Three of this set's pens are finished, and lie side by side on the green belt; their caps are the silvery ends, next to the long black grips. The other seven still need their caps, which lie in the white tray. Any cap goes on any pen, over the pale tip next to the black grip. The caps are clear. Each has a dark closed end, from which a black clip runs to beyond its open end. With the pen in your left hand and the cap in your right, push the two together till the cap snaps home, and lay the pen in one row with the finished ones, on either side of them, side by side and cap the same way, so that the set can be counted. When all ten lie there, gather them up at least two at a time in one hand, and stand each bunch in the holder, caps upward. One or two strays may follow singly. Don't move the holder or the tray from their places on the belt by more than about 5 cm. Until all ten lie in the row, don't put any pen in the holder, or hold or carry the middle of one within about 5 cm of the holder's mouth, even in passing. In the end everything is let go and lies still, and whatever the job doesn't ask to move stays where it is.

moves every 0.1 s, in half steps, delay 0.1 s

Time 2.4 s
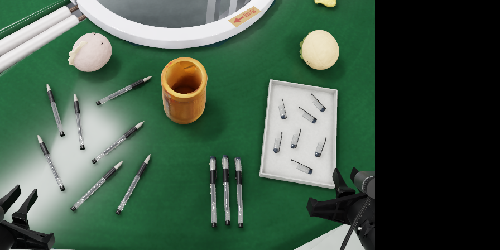C563 R563663315492552585401490497027 L437669306525545586404504526022

R478528574459510504500 L562530533462514507500
R485520553472506502500 L544520522473510506500
R485524548476506500500 L544520520476510506500
R484532549473508500500 L550528519475510507500
R483528547476508500500 L547526517475508507500
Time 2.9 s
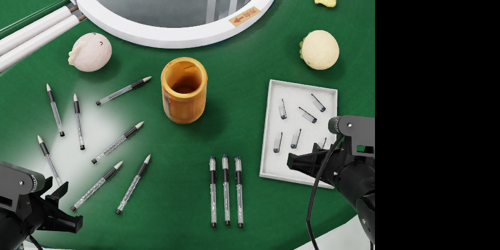C563 R559672328494573569401488505027 L447676311529565570406506533022

R485534545473508498500 L548530512475508510500
R484540542474508496500 L547538509474508512500
R486542541474508496500 L546534508477508512500
R487546536473510495500 L546540505475508513500
R487548534474510493500 L547542504476508516500
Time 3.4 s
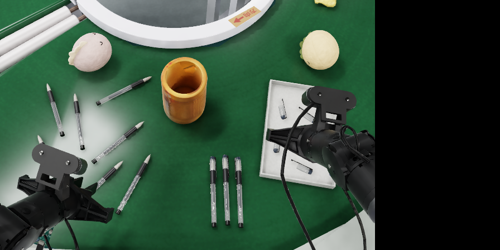C563 R554684338498585552402489513027 L457686314527579554407506537022

R487550531474510493500 L547544501476508516500
R489546525475510492500 L542544497477508517500
R493538518478508492500 L535540493480506517500
R498522509485506493500 L525528493485504514500
R502514504488504492500 L517522493488502511500
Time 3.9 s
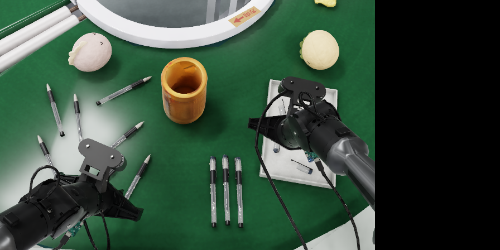C563 R550699346502593536402494521027 L467698315521589539409503542022

R504506501491504492500 L512518492491502511500
R504498498494504492500 L508512491492502509500
R508492494495502493500 L501508493495502506500
R511488491498500493500 L495506493
R511486491 L495504493
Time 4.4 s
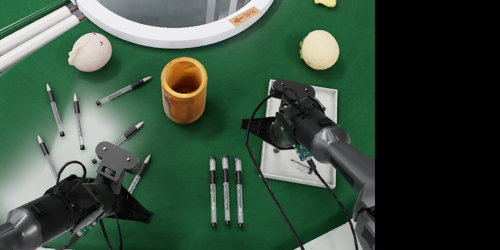C563 R548706347504595530403497524027 L470704314518592534410501544022

R509480492 L494500495
R509482492 L491502492
R511486491 L489506491
R512490489 L489508491
R512486486 L489502491
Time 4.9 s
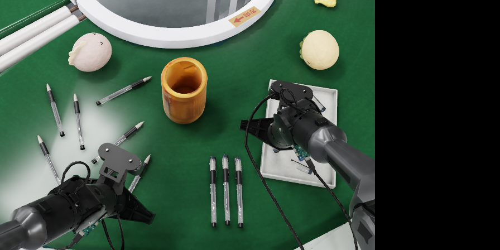C563 R548708348505595531403497523027 L471706315518592534410501544022

R512480486 L489496491
R512474486 L489494491
R511472488 L489492491
R512474486 L489492491
R512474486 L491492492
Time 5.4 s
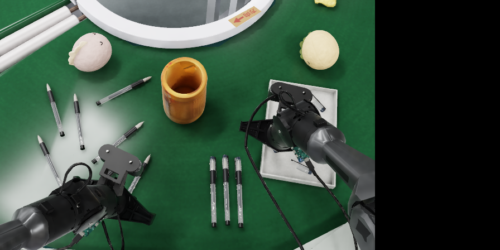C563 R548709348505595531403497523027 L470707315518592534410501544022

R511476488 L492492493
R508480491 L497494495
R505490494 L498496496
R503496497
hold
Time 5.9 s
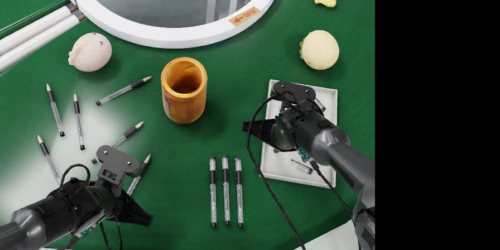C563 R550706347507595531403499523027 L469706314517593534410500544022

hold
hold
R500512500 L500512500
R500520500 L500522500499500502500
R500524503499502502500 L501526498
R498520506 L504522501
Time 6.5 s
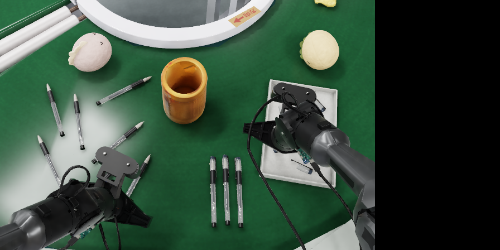C563 R550707346507595530403500524027 L469707313516593534410500544022

R498522506 L504522501
R496522505 L503522503
R496524505 L503524503
R496524505 L503524503
R496522505 L503522503
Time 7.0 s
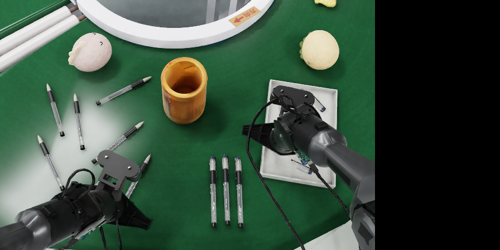C563 R550710346507595530403500524027 L469710313516593534410500544022

R497520503 L503520503
R497516503 L503516503
R497512503 L503512500
R497510503 L503508500
R497510503 L503508500
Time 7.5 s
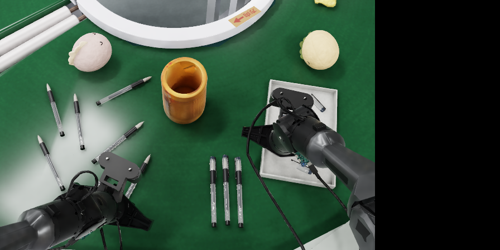C563 R550712346507595530403500524027 L469712313516593534410500544022

R497508503 L502508501
R499504502 L502508501
L502506501
hold
hold
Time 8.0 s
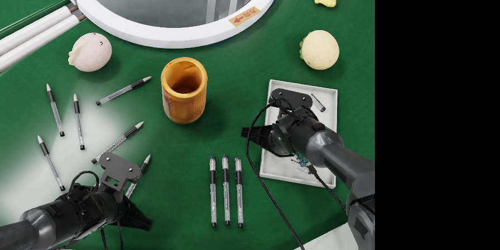C563 R550713346507595530403499524027 L469713313516593534410500544022

hold
R500498500 L500500500
R500496500 L500498500
R500496500500500500473 L500498500499500502477
R500496500500500500473 L500498500499500502477
R500496500500500500488 L497498500499500502491
R500496500500500500488 L497498500499500502495
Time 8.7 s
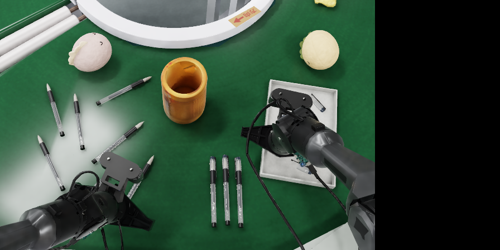C563 R550713346507595530403499524013 L470713313517593534410500544005

R500496500500500500488 L497498500499498502495
L498498499499498502495
hold
hold
hold
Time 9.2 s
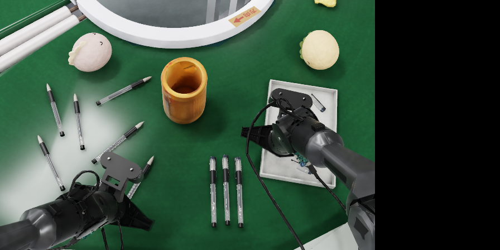C563 R550713346507595530403499524012 L469713313516593533410500545005

hold
hold
hold
R500478500 L500480500
R500458500 L500460500
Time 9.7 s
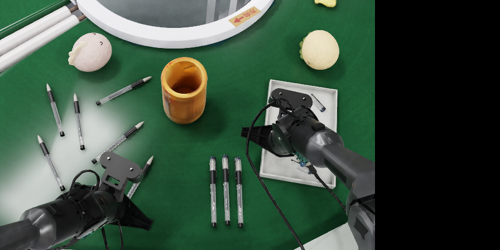C563 R550712346507595530403499524012 L469713313516593533410499544005

R488452495501490498490 L495452496503502500495
R475452492503480497490 L497448495506506500495
R461466484501466496490 L494458489507508498495
R450476478501458496490 L490468484506510500495
R444486476502454494490 L486480480506512500495
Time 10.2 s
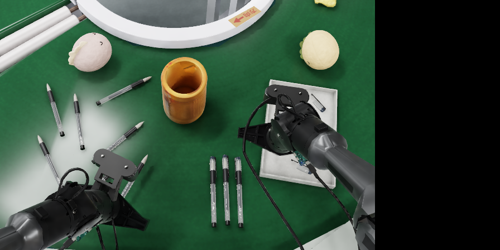C563 R546705344505595530401501513013 L467706312514593533410498544005

R446492471501452496490 L481488476504514501495
R445498468501452496490 L480492474504514501495
R444498470503450497490 L481492476503514500495
R444498473503450500490 L480494477503512500495
R443498474503450500490 L478494476503512500495
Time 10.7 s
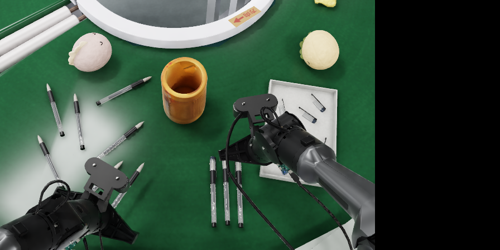C563 R535703338498595530402504479013 L463704306516593533414497551005

R443498474503450503490 L477494477503512500495
R443498474503452503490 L477494477503512500495
R443498474502452504490 L477496477503512500495
R443498474502452504490 L478498476501514498495
R443498474502452504490 L480498477501514498495
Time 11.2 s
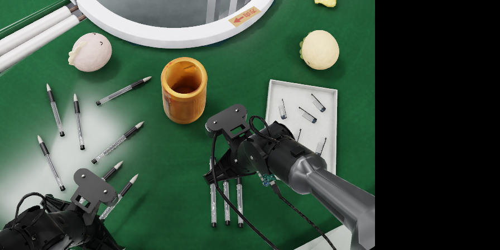C563 R524702332487595527416504447013 L459702301518593532418496557005

R443496474502452504490 L480498477501514498495
R443496474500452506490 L479498479501512498495
R443494474500452506490 L479498479501512498495
R442494476499452504490 L480498480498512499495
R442494476498452506490 L480500480498514499495
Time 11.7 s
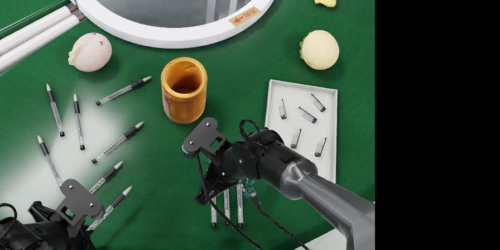C563 R514701326477595520439502421013 L454701296521593530423497564005

R441498473496452505490 L482500479498514499495
R443502471495452503490 L482500479500514497495
R443502471496454502490 L483500480500512497495
R443500469495454503490 L483502480498512499495
R443500469495454503490 L483502480498512499495
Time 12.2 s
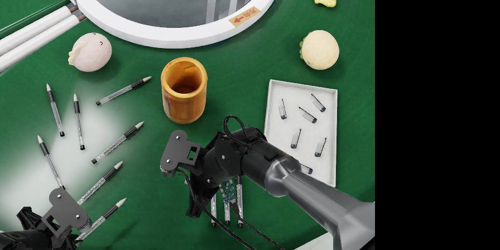C563 R503700321471595510470501404013 L450700292525593527429499570005

R444500467493454502490 L483502480498512499495
R444500467494454500490 L484504478498512499495
R444500464494452500490 L484504478498512499495
R444498464496452502490 L484504478498512499495
R445498463496452502490 L486504480497512500495
